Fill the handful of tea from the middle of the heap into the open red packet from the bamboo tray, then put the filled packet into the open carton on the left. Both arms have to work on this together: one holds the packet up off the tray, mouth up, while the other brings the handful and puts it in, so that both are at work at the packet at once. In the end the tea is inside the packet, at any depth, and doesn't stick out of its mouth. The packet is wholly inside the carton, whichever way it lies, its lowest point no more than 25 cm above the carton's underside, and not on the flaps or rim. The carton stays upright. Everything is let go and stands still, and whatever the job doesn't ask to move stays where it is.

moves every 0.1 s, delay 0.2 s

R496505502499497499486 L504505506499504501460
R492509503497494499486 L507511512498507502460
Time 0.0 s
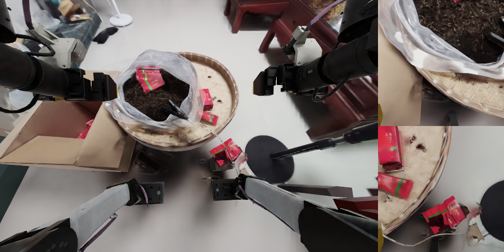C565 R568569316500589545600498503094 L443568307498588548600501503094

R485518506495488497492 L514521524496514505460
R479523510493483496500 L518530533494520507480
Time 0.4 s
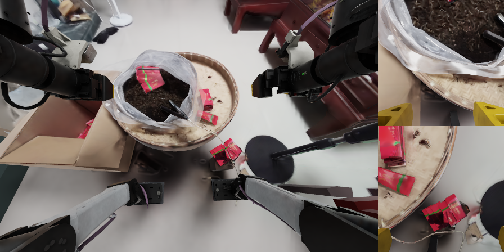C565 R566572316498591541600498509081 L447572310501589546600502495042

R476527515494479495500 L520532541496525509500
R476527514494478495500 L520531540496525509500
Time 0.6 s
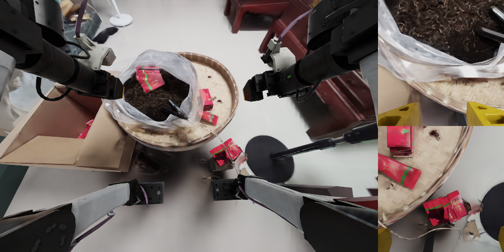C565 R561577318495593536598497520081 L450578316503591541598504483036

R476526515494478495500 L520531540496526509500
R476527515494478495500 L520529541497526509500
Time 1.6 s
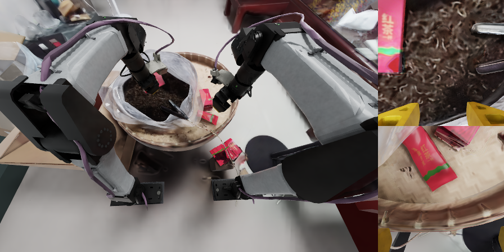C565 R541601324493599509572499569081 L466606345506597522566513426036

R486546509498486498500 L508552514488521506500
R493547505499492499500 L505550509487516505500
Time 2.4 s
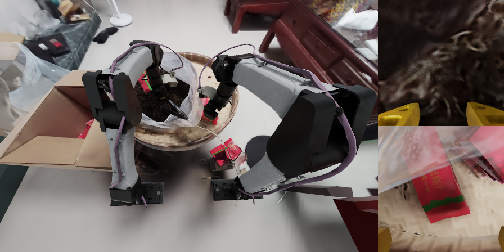C565 R535621327495600503558500581081 L469629356502600508543506410036

R498506497 L502504493496502501500
R499506497 L502504493496502500500
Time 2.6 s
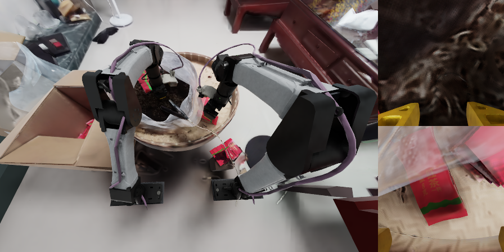C565 R535621328495600504558500581081 L469629356502600508542506410036

R499505497 L501504494496502500500
R500503498 L500504496497501500500
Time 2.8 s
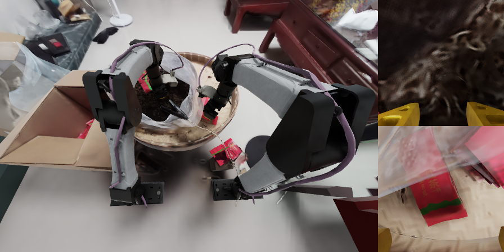C565 R535622328495600504558500581081 L469629355502600507542506409036

R500501498 L500502497
hold
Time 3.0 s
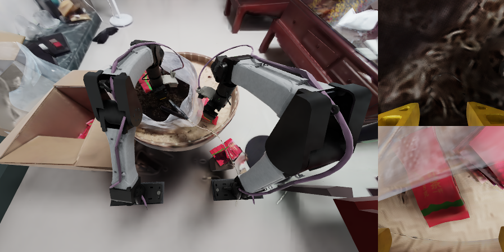C565 R534623328495600503558501582081 L469629355502600505541504409036

hold
hold
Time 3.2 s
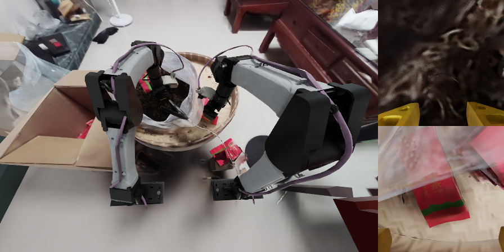C565 R534623327495600503557501582081 L469630354502600504541503409036

hold
R499506499500501500500 L500503501
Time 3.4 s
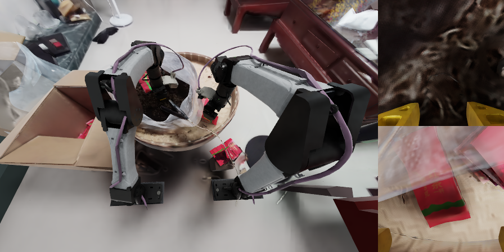C565 R534623327495600502557501582081 L469630354502600504541503409036

R499513498500502500500 L501507501
R499523499 L501512501499500500500
R498527503501503501500 L501517501
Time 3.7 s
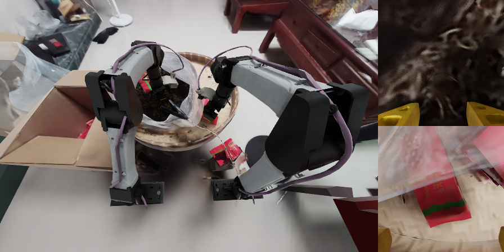C565 R534624327495600502557501582081 L469630354502600504541503409036

R498522506502504501500 L501517501
R498520508503503501500 L501518501
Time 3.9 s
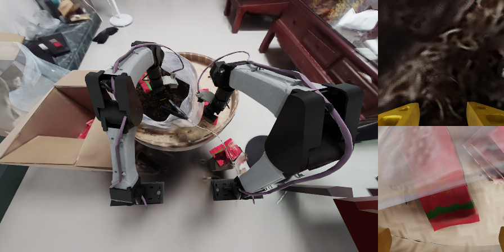C565 R535628325496600500557502582081 L469631354502600504541503409036

R498516509504503501500 L501516502
R498514508504502501500 L501514502
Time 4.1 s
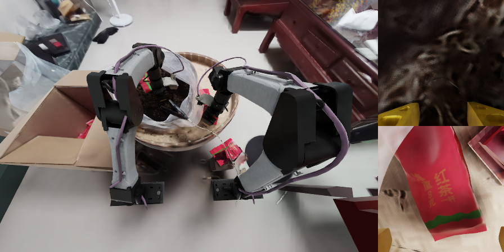C565 R535632325496600499558503582081 L469632354502600503541502409036

R498513507503502501500 L501514502
R498508506502502501500 L501512501
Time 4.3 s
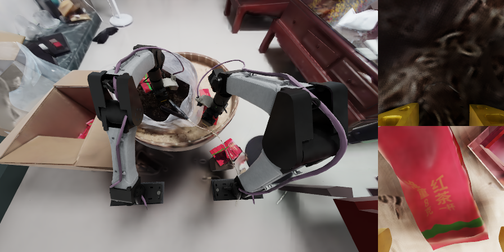C565 R535635325496600500558502581081 L469634354502600503541502409036

R498507506502502501500 L501513501
R499507505 L500514501
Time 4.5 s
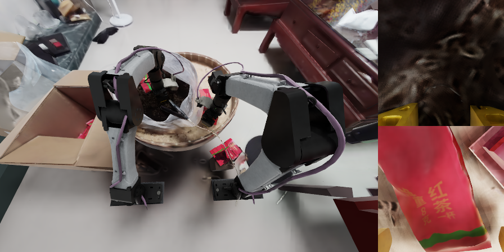C565 R534637325496600501558502581081 L469634354502600503541502409036

R499509503 L500516500499500500500
R499508503 L500516500
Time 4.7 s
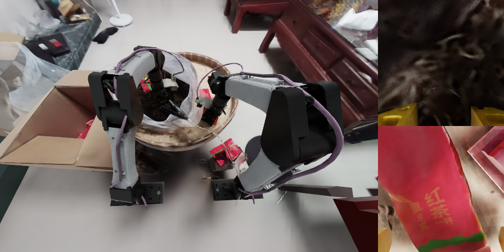C565 R534638326495600501558502581081 L469635354502600503541502409036

R499507503 L499516500
R499506504 L498516499
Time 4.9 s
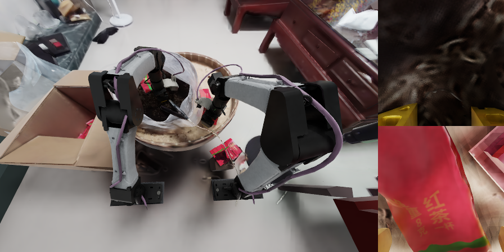C565 R534639326495600501558502581081 L470635354502600504540503409036

R499504504 L498515499
R499503503 L498514498
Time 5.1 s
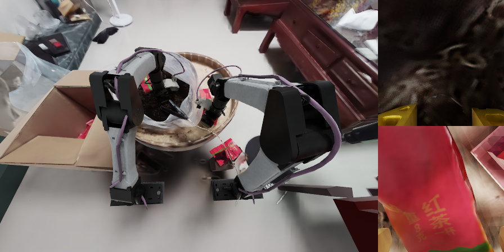C565 R534640326495600501558502581081 L470636355502600504540503409036

R499502503 L498513498
R499501502 L497513498
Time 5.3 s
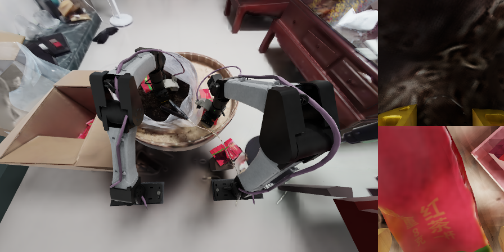C565 R534640326495600502558501581081 L470636355502600504540503409036

R499501503 L497513498
R499501502 L497512498
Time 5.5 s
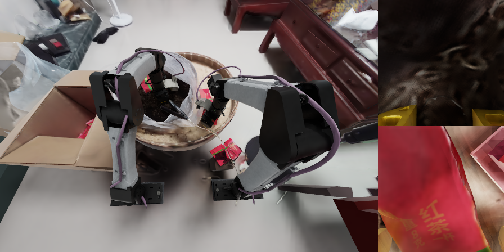C565 R534641326495600502558501581081 L470636355502600504540503408036

R499501502 L498511497
L498510497
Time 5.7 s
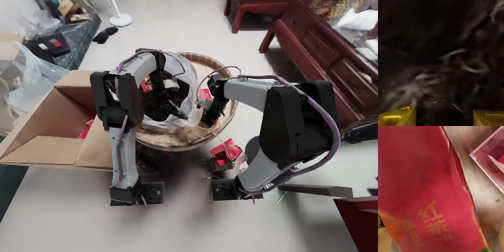C565 R534641326495600502558501581081 L471637355503600505540503408036

L499510497
L499509497
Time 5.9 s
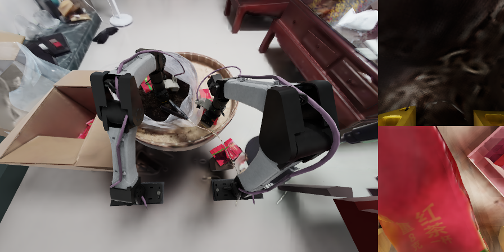C565 R534641326495600502559501581081 L471637355503600505540503408036

L498509497497499501500
L498509497
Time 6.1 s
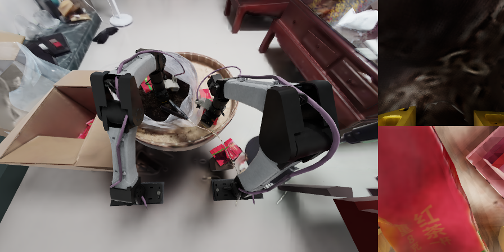C565 R534641327495600503559501580081 L471637355503600505540503408036

L498509497
L499508497
L499508497
L499508497
L499507497
L499507497
L499507497
L499507497
L499507497
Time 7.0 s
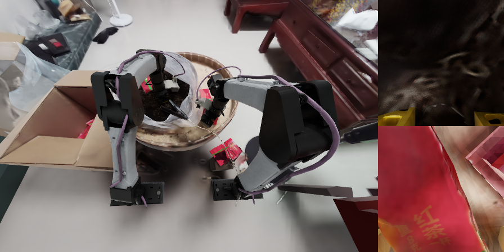C565 R534641327495600503560501580081 L471637355502600504540503408036

L499507497
L499507497
L499507497
R500499500500500500495 L499507497498500501495
R500499500500500500495 L499507497498500501495
R500500500500500500494 L498507498498499500494
R500500500500500500494 L498506499498499500494
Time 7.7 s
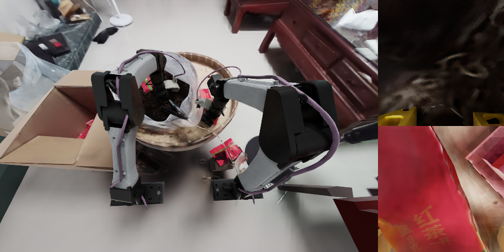C565 R534641327495600503560501580078 L471637355502600504539503408033

R500499500500500500494 L498506499498499500494
R500500500500500500494 L498506500499499501494
